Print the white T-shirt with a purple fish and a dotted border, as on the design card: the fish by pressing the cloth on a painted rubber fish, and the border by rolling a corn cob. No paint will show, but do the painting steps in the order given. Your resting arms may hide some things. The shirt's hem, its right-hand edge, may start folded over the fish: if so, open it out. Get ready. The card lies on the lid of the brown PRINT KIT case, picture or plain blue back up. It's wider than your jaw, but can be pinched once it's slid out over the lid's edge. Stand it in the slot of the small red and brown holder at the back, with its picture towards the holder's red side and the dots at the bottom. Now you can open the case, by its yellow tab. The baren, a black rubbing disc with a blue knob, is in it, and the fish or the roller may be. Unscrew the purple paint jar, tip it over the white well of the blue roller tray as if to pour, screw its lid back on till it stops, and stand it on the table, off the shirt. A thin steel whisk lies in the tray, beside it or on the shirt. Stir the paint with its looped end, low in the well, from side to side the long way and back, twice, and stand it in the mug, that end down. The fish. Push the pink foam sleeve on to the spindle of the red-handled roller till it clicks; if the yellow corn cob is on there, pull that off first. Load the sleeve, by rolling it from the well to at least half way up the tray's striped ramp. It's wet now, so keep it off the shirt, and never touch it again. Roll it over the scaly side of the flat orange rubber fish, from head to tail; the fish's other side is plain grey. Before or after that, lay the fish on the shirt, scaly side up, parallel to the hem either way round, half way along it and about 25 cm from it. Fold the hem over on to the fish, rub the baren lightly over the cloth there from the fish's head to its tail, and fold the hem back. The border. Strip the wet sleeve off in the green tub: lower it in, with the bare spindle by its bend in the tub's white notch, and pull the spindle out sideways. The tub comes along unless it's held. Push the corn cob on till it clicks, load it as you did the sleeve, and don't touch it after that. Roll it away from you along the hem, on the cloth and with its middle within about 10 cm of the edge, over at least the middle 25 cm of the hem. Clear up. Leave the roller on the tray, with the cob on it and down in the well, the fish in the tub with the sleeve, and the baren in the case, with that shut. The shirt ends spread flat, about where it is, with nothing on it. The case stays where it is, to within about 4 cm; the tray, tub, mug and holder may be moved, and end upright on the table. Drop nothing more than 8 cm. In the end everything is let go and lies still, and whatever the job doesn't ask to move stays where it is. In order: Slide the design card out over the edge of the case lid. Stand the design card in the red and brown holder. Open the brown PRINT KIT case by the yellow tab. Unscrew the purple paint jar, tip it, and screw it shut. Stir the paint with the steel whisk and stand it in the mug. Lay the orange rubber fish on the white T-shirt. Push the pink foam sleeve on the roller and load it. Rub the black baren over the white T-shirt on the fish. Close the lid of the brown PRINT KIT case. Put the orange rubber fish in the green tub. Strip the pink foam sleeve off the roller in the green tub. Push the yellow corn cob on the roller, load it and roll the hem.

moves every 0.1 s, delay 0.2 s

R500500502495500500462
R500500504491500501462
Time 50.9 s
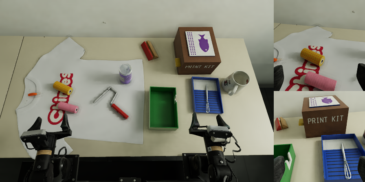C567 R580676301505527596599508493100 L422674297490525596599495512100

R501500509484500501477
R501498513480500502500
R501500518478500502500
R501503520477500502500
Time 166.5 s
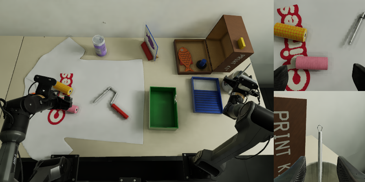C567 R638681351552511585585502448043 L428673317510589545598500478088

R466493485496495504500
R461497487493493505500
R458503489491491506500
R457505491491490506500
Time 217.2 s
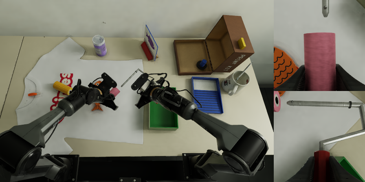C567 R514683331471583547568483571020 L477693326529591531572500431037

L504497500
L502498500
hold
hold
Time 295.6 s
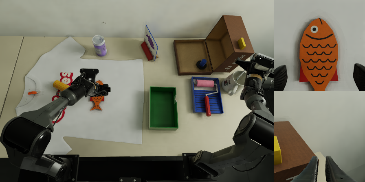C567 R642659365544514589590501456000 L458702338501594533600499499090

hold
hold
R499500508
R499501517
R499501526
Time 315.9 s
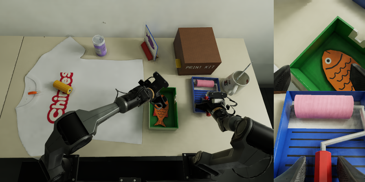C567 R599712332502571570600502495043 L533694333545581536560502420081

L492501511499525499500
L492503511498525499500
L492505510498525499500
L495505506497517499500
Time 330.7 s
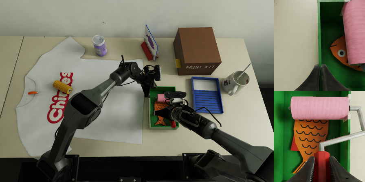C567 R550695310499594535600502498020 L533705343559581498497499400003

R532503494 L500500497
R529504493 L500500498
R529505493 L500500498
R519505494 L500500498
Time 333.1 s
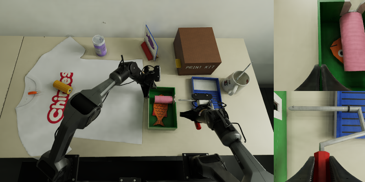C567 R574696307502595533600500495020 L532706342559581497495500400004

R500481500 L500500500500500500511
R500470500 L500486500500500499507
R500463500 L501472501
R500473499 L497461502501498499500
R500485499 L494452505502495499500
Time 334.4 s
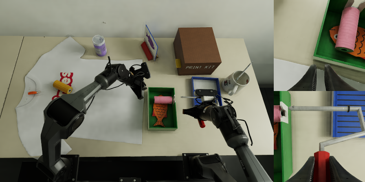C567 R574685307502595533600500495020 L516696339554584510531492405013

L466491514503473498500
L466491514503472499500
L466491513503473499500
L465490513503473499500
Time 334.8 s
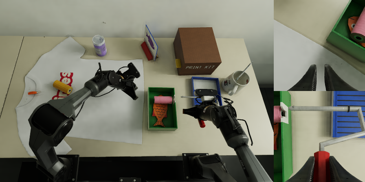C567 R574685307502595533600500495020 L504696339548585523556490418013

L465491513503473499500
L465490514503473498500
L465490514503473498500
L465490513503473499500
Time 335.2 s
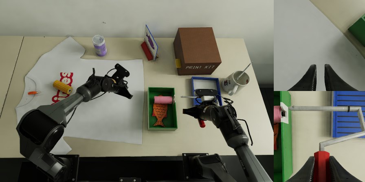C567 R574685307502595533600500495020 L492697340537587533578491438013

L466490513504474499500
L466491512504474499500
L466491512504474498500
L467490512504474498500
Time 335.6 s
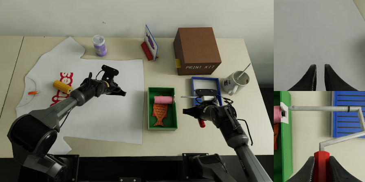C567 R574685307502595533600500495020 L479698340524588540593492463013

L467490512503475498500
L467491511503475498500
L466493508502475499500
L465493507502475499500
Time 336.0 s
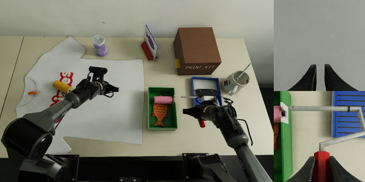C567 R574685307502595533600500495020 L465698342508589545600493495013

L465493507502475499500
L465493508501475499500
L466494507501475499500
L466494507501475499500
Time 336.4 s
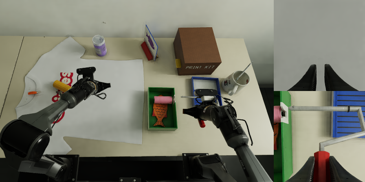C567 R574685307502595533600500495020 L454699342496590544598495520013

L466494509502475499500
L466494510502476499500
L467495510502476500500
L466496510501476500500
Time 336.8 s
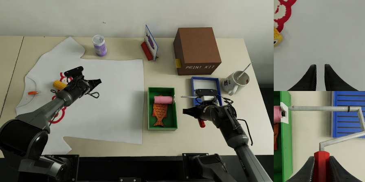C567 R574685307502595533600500495020 L442699341483591538588497547013

L466497509501476500500
L466497509501476500500
L477496509502484500500
L480496510502486500500
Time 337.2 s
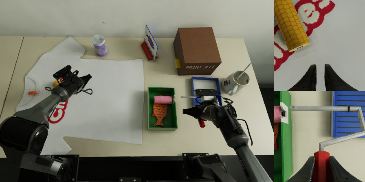C567 R574685307502595533600500495020 L430700341472591530572499570013

L482496510502487500500
L482496510502487500500
L485496510502489500500
L488496510502491500500
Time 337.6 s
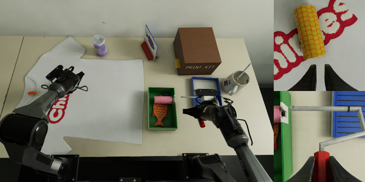C567 R574685307502595533600500495020 L423700341467591524560500580013

L490497510502492500500
L491497509503493500500
L491497509503494500500
L492496509503494500500
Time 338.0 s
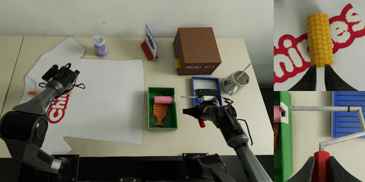C567 R574685307502595533600500495020 L419700341465591520552502585013

L491496510503494500500
L493496510503495500500
L496496510503497500500
L499496510503499500500
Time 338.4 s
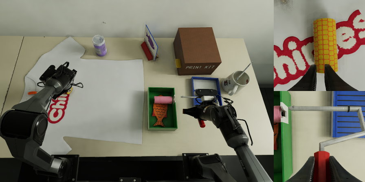C567 R574685307502595533600500495020 L416700341463591517546502589013

L500496510
L500496510503500500500
L500496510503500500500
L500496509
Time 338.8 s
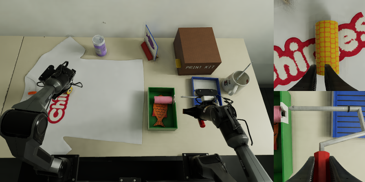C567 R574685307502595533600500495020 L416700341463591517545502589013

L500498506
L500499503
hold
hold
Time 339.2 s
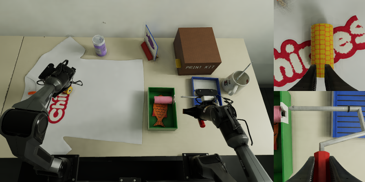C567 R574685307502595533600500495020 L416699343463591518545500589013

hold
L497508504500501499540
L494515506500501499540
L492521508500501500536
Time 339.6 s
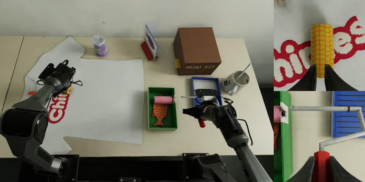C567 R574685307502595533600500495020 L415700343463591518545501589027

L492522508501501500517
L494517505500501500507
L495516502
L496515501
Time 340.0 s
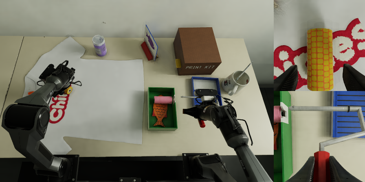C567 R574685307502595533600500495020 L413706346463591519545500589063

L496514500
L498511499
L498509498
L498510498
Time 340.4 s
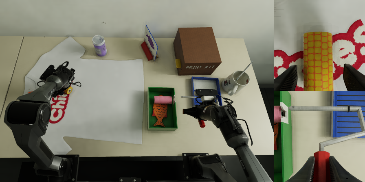C567 R574685307502595533600500495020 L411710347463591519545500589063

L497511498
L497511498
L498510498
L499507497
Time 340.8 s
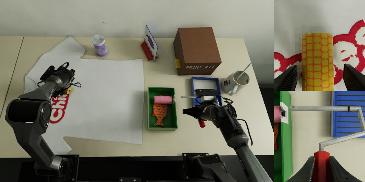C567 R574685307502595533600500495020 L411712347463591519545500589063

L500505497
L500503496
L500503496
L500503496
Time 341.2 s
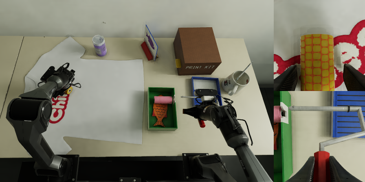C567 R574685307502595533600500495020 L410713348463591519545500589063

L500503496
L500502497
hold
hold
hold
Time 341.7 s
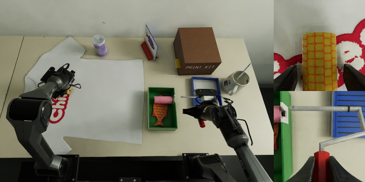C567 R574685307502595533600500495020 L410714347463591518546501589063

L500500500501500500462
L500500500501500500462
L500499501500500500476
L500499501500500500486
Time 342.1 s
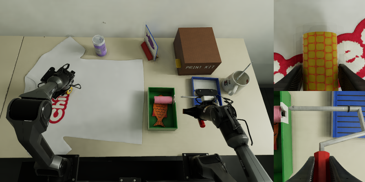C567 R574685307502595533600500495020 L410714346463591519545500589041

L500499501500500500486
L501499502501500500485
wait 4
R491500504502496499490 L500486500
R481499507503492499490 L500472500
R469499513506488500490 L505464498500503500490
R464498517508485499490 L511461496500505500490
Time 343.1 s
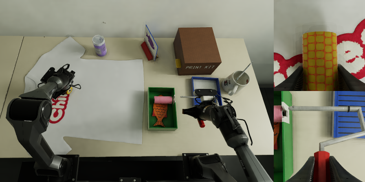C567 R571685308500594533600500499020 L410712347463591519546500589041

R470497516507488499490 L511471495500505499490
R469497516507487499490 L515480494500510500490
R466497517508486500490 L518486494501515500490
R469497515507487500490 L517491493501514500490
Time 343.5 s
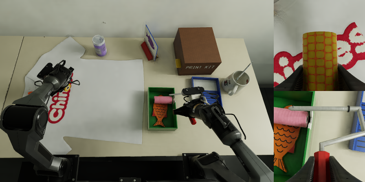C567 R561685312495592538599500513020 L412702346464591522551499586041

R467496517508486500490 L519494493501516499490
R464496518509485500490 L522495494502518499490
R469496516508487499490 L521495494502516500490
R466496516508486500490 L523496494502517499490
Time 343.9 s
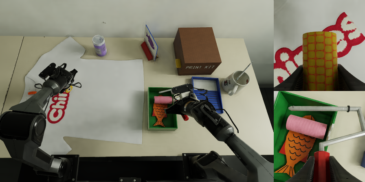C567 R550685317488589543596499529020 L417700344467590528564500577041

R463496517508485500490 L524495493502518500490
R468496515508486500490 L521496494502517500490
R465495515508485500490 L522496494502517500490
R462495516509483500490 L524496493502518500490
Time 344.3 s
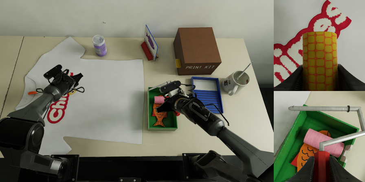C567 R539685321481586547591497542020 L424699341473590534577499564041

R467496514508485500490 L521496494502516499490
R465495515509485500490 L523495494502517499490
R462495516509484500490 L524495493502518499490
R466495514508485500490 L522496494502516499490
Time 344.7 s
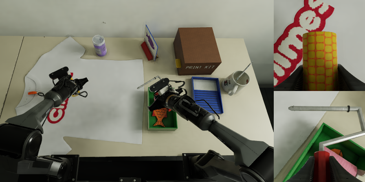C567 R529685326474583549584494555020 L430698340479589540587499549041

R465495514508484500490 L525496493502518499490
R462495513508484500490 L528496492503520499490
R470495509506489501490 L532495490503523499490
R482495504504494502490 L533495490503524499490
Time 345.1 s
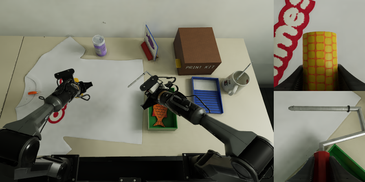C567 R518685330467580550573488567020 L437698337487589544595498531041

R492495501502497502490 L533494490503524499490
R495496500 L533494489503524499490
R496496500 L533494489503524499490
R496496500 L533494489503525498490
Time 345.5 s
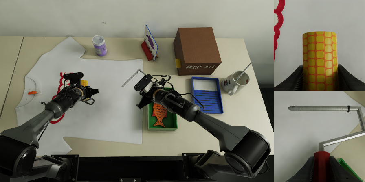C567 R514684331464579550569487571020 L446697334499588548600498505041

R497496500 L533494490503525498490
R498497500 L534494490504525498490
R499498500 L534494490504524499490
L533493490504524499490
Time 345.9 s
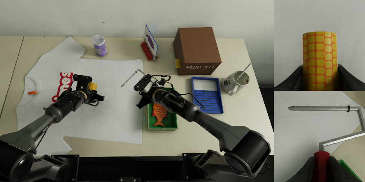C567 R513684331463578550569487571020 L456696330513587547597498477041

L532493490504524499490
L532493490504524498490
L531493490504523498490
L528493492503520498490
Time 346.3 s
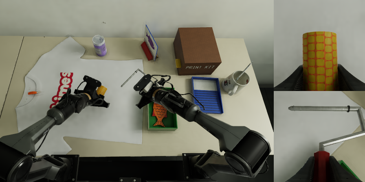C567 R513684331463578550569487571020 L466695326525587543588499452041

L523493494503516498490
L519493498502511499490
L517494502501507499490
L515495504501504499490
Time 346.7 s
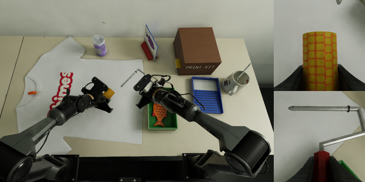C567 R513684331463578550569487571020 L473694324534585540576500435041

L513497504500503499490
L512497504500503499490
L512497504500503499490
L512497504500503499490
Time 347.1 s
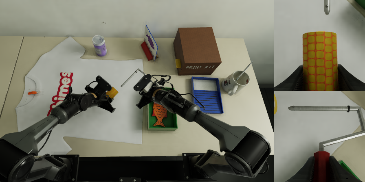C567 R513684331463578550569487571020 L476693325536585539574500433041

L510498502
L507499501
L505499500
L504499500
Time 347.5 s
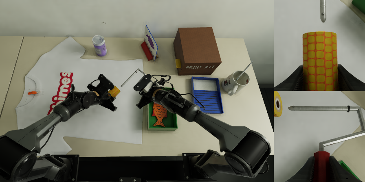C567 R513684331463578550569487571020 L478693326536585538572500431041

L504498500
L505498500
L504499500
L503499500
hold
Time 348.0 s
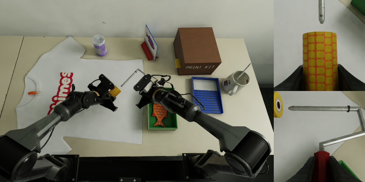C567 R513684331463578550569487571020 L479692326537585538572500431041

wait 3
L502502501
L504503503
L504503503499500500490
L502501503
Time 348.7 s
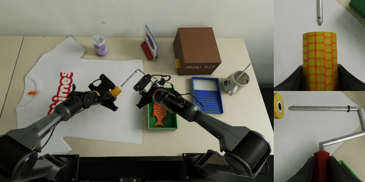C567 R513684331463578550569487571020 L480693326537585537572499430041

L501500502
hold
hold
hold
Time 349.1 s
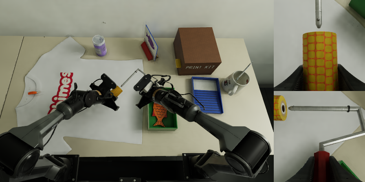C567 R513684331463578550569487571020 L480693327537585537572499430041

L500499501
L501499502
L501500502
hold
L502500503
L504499505
L506498506
